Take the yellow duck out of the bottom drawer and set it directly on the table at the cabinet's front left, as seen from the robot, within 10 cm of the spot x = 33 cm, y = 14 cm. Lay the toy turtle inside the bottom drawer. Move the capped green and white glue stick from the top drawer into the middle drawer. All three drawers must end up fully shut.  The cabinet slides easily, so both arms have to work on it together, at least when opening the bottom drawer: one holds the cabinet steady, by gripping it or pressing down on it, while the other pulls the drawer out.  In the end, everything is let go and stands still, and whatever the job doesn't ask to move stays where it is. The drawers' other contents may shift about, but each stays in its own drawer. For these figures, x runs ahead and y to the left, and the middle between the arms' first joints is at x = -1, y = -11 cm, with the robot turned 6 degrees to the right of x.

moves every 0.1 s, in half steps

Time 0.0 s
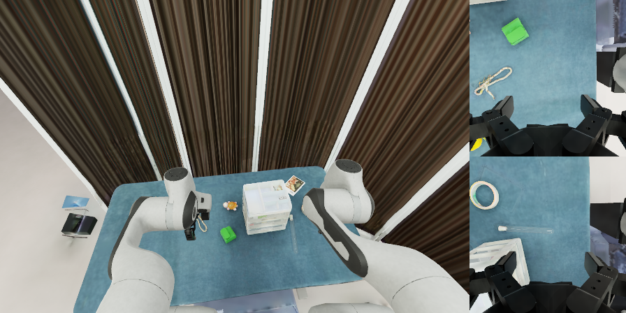C546 R585703352499600499501499400085e586619234 L460707347501600497505497400085e462619231

R486500526499498508465 L522514503503508505500
R471502554500496516465 L543530507505516507500
R457504578498494526468 L566544508508524511500
R463508571497494522477 L556544503505520509500
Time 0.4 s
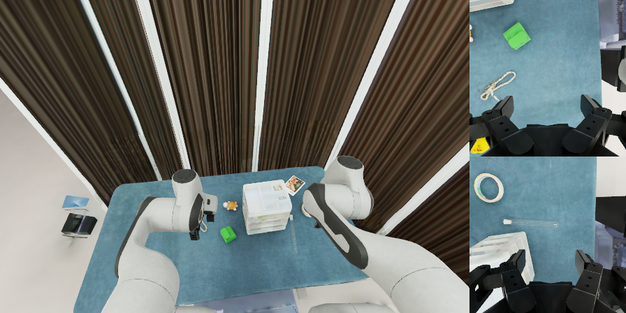C546 R581702357493600500501500400058e587617238 L465709348498600500498500400085e462619231

R461512579494494523487 L559550501505520509500
R456512586494492525500 L560554505507520509500
R450512598495492530500 L569560509508522511500
R461510581497492522500 L556550505505518509500
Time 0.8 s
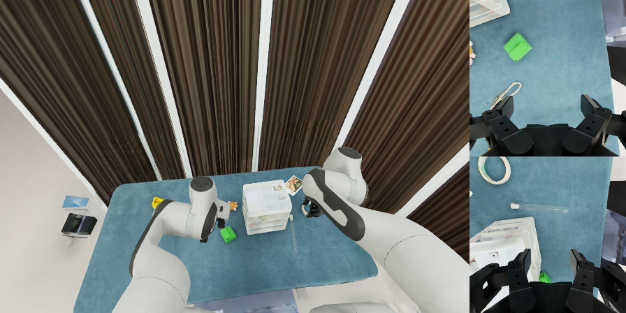C546 R576702367481598498503499400050e589613250 L474715349494600505486504401085e462618232

R460512585497492522500 L558552505504518511500
R456512588498492526500 L560554507506518511500
R450510598497492530500 L567560508508522513500
R463510579499494522500 L552550506506516511500
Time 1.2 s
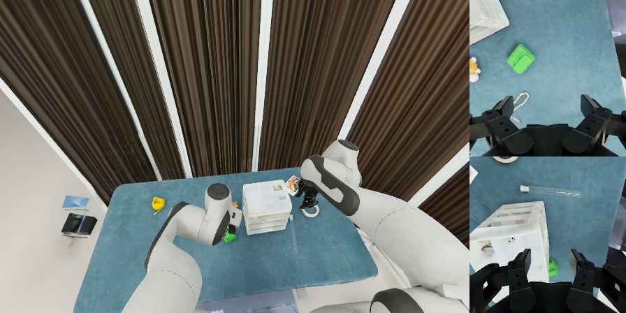C546 R570702377470595497506499400050e589612262 L483720350490599509475507403085e463617235

R463512583497492522500 L554552504506516513500
R458512587496492524500 L556554507506518513500
R451508596498490528500 L566560508508522513500
R462510575497492522500 L552550506504518511500
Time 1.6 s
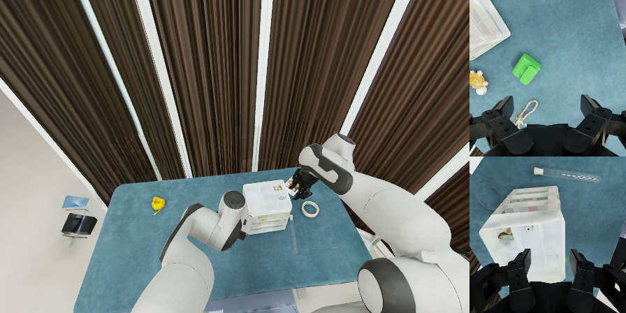C546 R565703388460592497508500400050e588611274 L491726351485598515465509407085e465615240

R462512577495492521500 L556554505504518511500
R457514578494490523500 L562556508506520511500
R450512587496490528500 L571560509508522513500
R448518589496490526500 L582566509508526513500
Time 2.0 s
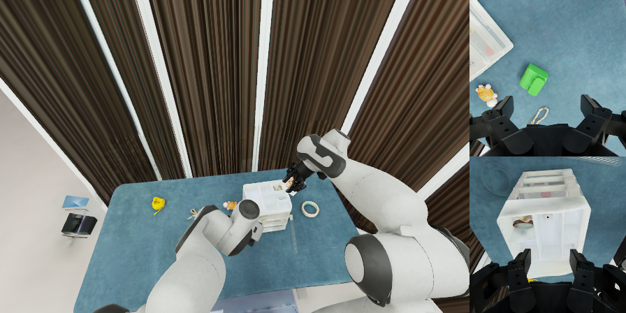C546 R559703398450586495510500401050e587613286 L500732352481596521454510412085e467614246

R450522585497492520500 L583568511508526513500
R453524578498492516500 L578564516506524511500
R465520557496492512500 L558550515503516507500
R468516548496492510500 L550544516501512504500
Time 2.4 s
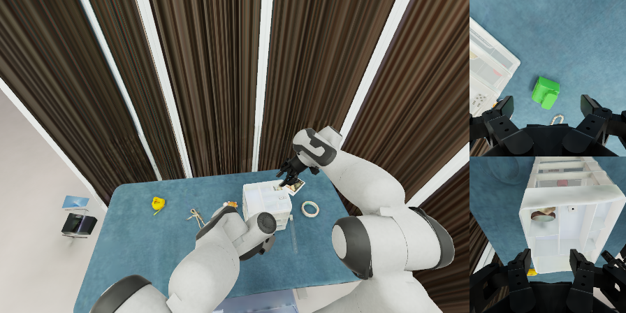C546 R554706407445583493512500401050e585616297 L510739352478594528443511419085e472612255

R471514540498494510500 L544538517501510504500
R472512538498494510500 L542534515501510504500
R475512532498496510500 L541534510502508502500
R475512529499496508500 L537530508502506502500
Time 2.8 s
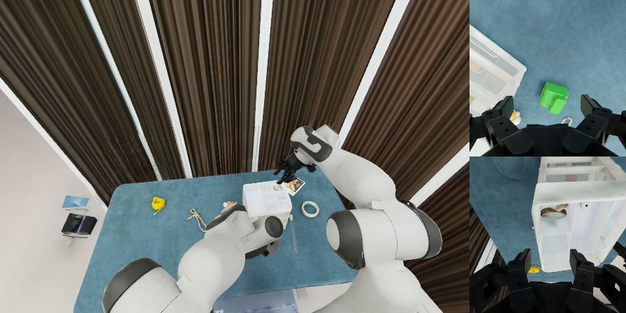C546 R551707412442581492513500401050e584618302 L515742354477592531438510422085e474612261

R478512525499496508500 L531528507500506500500
R479510521499494508500 L527526506500506500500
R481510519499494506500 L525524508
R481510519499496506500 L523524506500504500500
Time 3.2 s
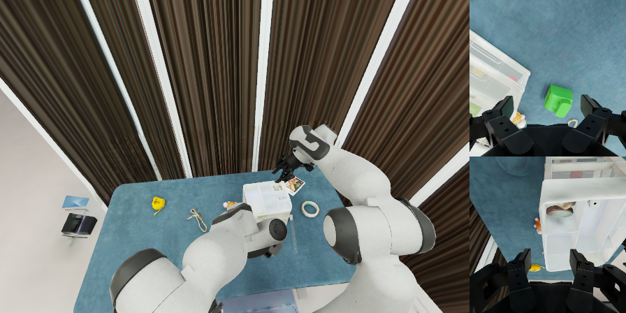C546 R550708414441581492513500401050e584620305 L518744354477592533435510425085e475612266

R483510520499496506500 L523524506
R486508514499496506500 L519520505
R488508510499496506500 L514518504
R489506508499496506500 L510514504
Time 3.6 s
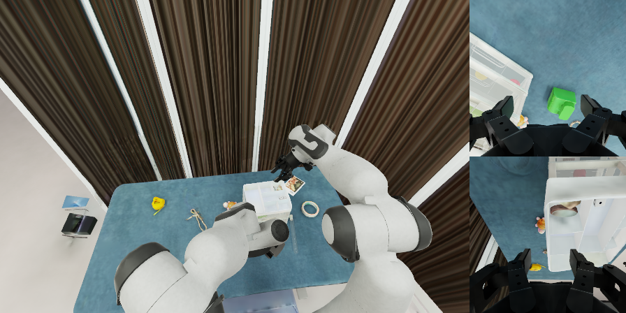C546 R549709415441580492513500401050e583620307 L519745355477592533434510426085e475612268

R489506506499496506500 L508512503
R491504507499496504500 L508512501
R493506505 L506512501
R495504503 L506512501
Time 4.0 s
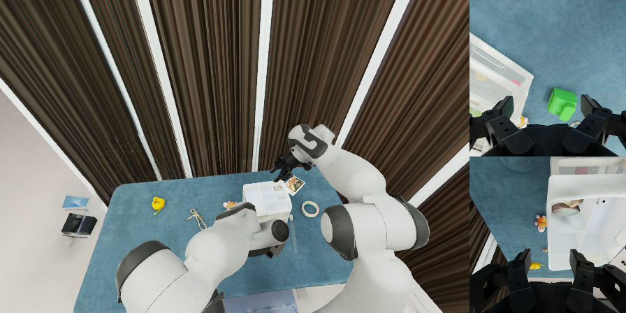C546 R548709416440579491515500401050e583621308 L520746355477592533434510425085e475612269

L504508501
L504506501
hold
hold
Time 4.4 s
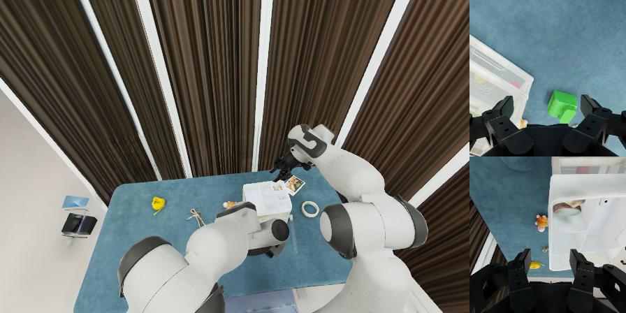C546 R547709416439579490515500401050e583622308 L520747355477592532435510425085e475613272

hold
hold
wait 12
R486516496500500500481 L503516507503516505500
R473534494500500500481 L508536513505532509500
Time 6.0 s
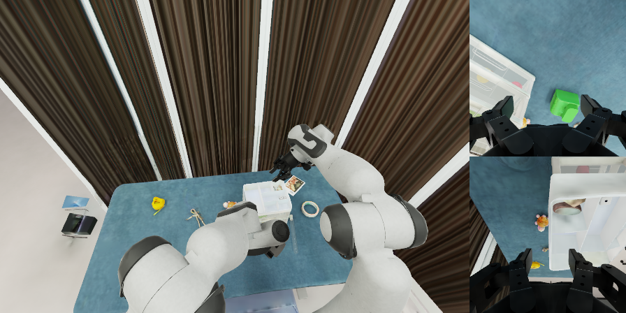C546 R547710416439579490516499401042e583622308 L520747356477591535431510429085e475613273

R461550492500502500483 L514556516504542511500
R456564495502502500493 L518576513500544510500
R462562500 L524584514498546510500
R471554506 L529586519496546510500
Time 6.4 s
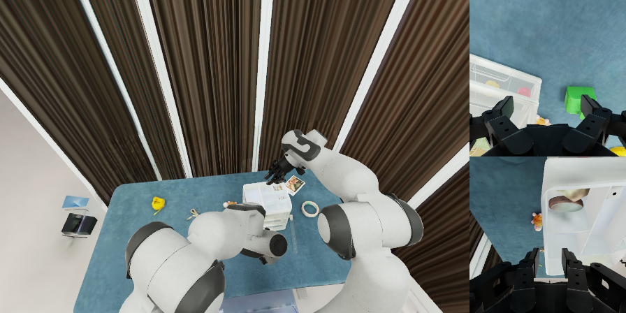C546 R541716414439578489516498401030e581622309 L521754358480586546414508449085e474614283

R480544509 L532584525496546510500
R484536510 L530584531498544512500
R490528511 L525584536500540512500
R494522511 L523584536502536512500
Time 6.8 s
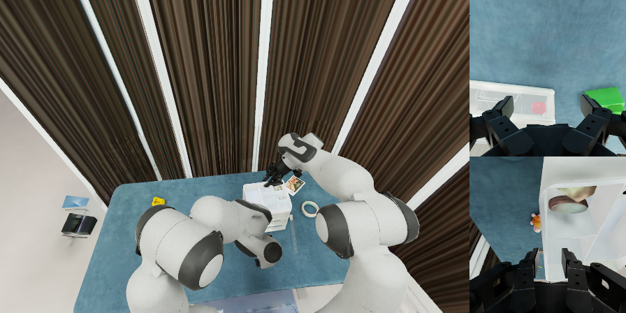C546 R538719413439578489516498401030e581623310 L524764361488585551404503472085e472619297

R498518512 L520580542504524511500
R498516512 L515576545507512509500
R499514508 L512560538505502505500
R499510506502500498470 L510546540
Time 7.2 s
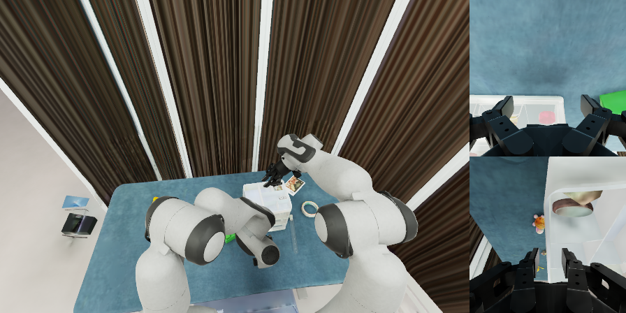C546 R538721415439579490515500401029e580623310 L525771365490583554402501480085e472624308

R499506504500500500470 L505534543
R500502502500500500473 L502524539
R502498502500500500483 L498520536
R502498502500500500492 L497520532
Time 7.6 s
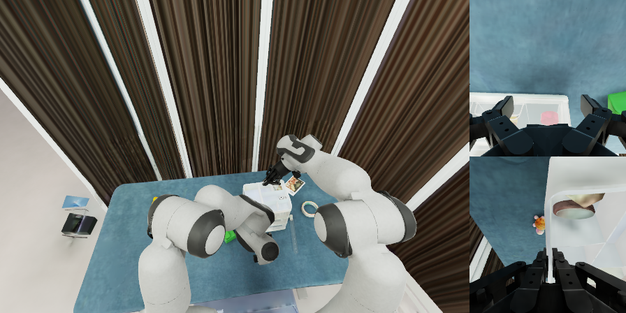C546 R538721415439579490515500401005e580623311 L526773369490583555402502479085e472627312

R502498500500500500495 L497518530
R502498500500500500495 L497518530
R502498500500500500495 L498518524499502506500
L499520518499502506500
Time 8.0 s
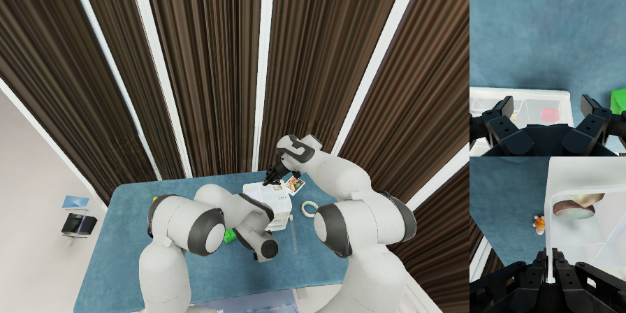C546 R538721415439579490515500401005e580623311 L525773372490583555402503478085e472627313

R502500500 L498520514497502506500
R502504498 L498520512497502506500
R502508498 L498518512499502506500
R503510496 L498518510499502508500
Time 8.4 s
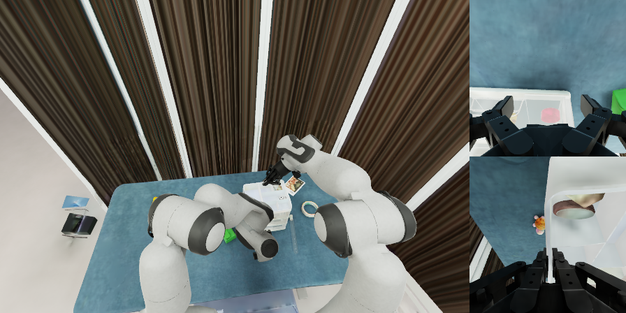C546 R538721415439579490515500401005e580623311 L525773373490583555402502478085e472628314

R503514494 L498516510499502506500
R503518494 L501512506
R503516494 L502508502
R503516494
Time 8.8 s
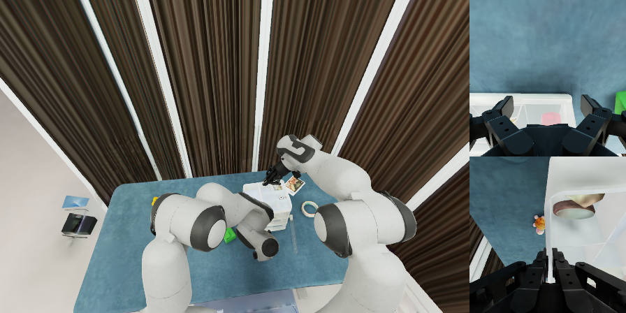C546 R538721415439579491515500401005e580623311 L525776374489583554402500479085e472629316

R503516494
R503516494 L498494500
R503516494 L498494500
R503516494 L496494499
R503516494 L496494499
R503516494 L496494499
R503516494 L496494499
R503516494 L496494499
R503516494 L496494499
R503516494 L496494499
R503516494 L496496497
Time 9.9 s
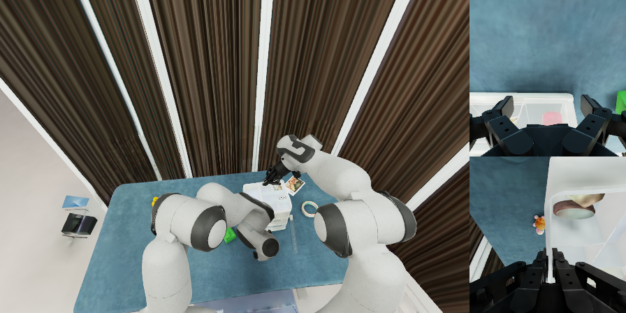C546 R538721415439579491515500401005e580623311 L526775374489583555402500479085e472630316

R503516494 L496498497
R503516494 L497500495
R503516494 L497500493
R503516494 L497500493
R503516494 L499500496
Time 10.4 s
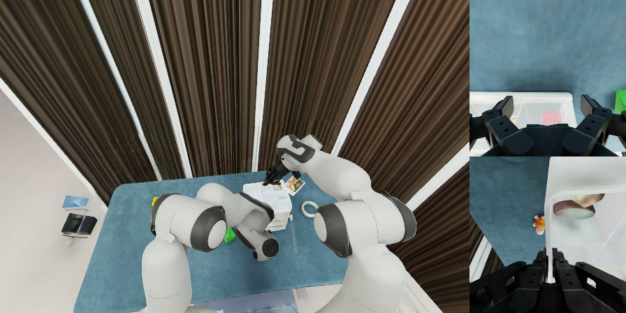C546 R538721415439579491515500401005e580623311 L525775374488583555402500480085e472629315

R503516494
R503516494
R503516494
R503516494 L500500498498500500472
R503516494 L500500498498500500472
